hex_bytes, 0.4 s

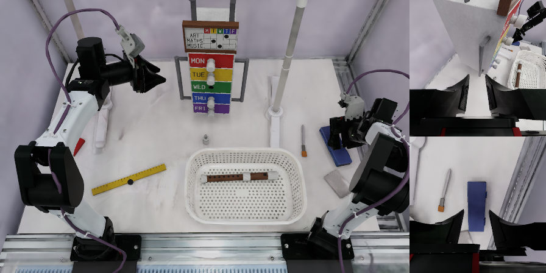R 432 892 511, -14 79 59, 98 0 22, 64. L -148 662 607, 87 20 46, 47 0 -88, 38. Camera 944, -2 86 51, 100 2 0

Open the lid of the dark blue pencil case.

7A880485F800800800487800800800800800800930
